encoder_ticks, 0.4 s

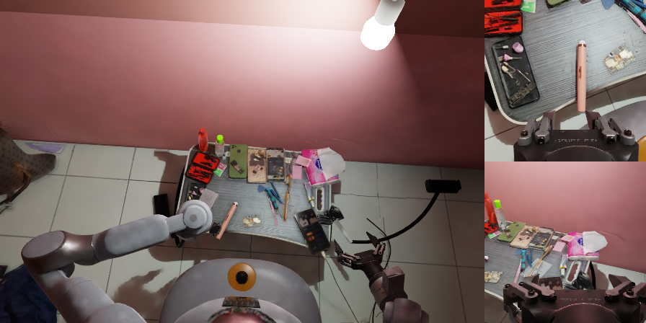R joints -119 75 71 135 20 -32 -36, 302 -332 227, 79 21 -58, 26 -97 0, 102. L joints 14 -42 48 -120 -133 42 -77, 347 109 113, 15 -6 -99, -41 -91 0, 45. Camera 76 0 1309, 40 0 -92, 2 -100 1
693,2899,2854,3586,2273,1683,1636,102,2210,1565,2598,686,539,2525,1167,45

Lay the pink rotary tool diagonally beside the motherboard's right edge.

693,2899,2854,3586,2273,1683,1636,102,2134,1483,2682,780,468,2522,1163,43
